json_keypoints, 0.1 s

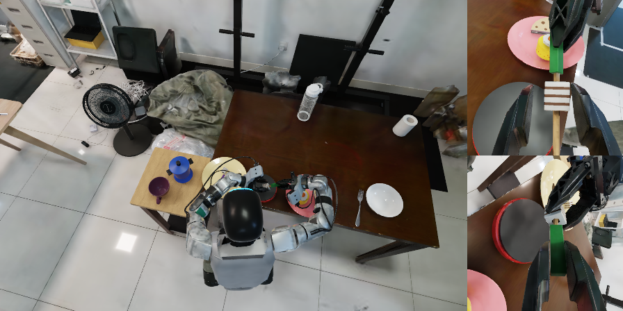R 261 -189 153, 21 82 -54, 59 33 74, 15. L 269 -136 131, -9 -93 -37, -99 3 15, 37. Camera -149 32 1163, 49 -3 -87, -6 -100 0
{"right": {"points": [235.7, -286.5, 217.3, 251.0, -194.4, 140.0, 271.3, -182.8, 165.6]}, "left": {"points": [279.4, -25.2, 175.4, 240.4, -135.4, 135.9, 297.0, -137.3, 127.1]}}

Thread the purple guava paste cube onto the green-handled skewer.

{"right": {"points": [235.6, -288.3, 219.2, 255.9, -194.2, 146.8, 267.6, -187.6, 161.5]}, "left": {"points": [278.4, -27.0, 176.5, 238.3, -136.9, 137.2, 295.5, -139.3, 128.2]}}
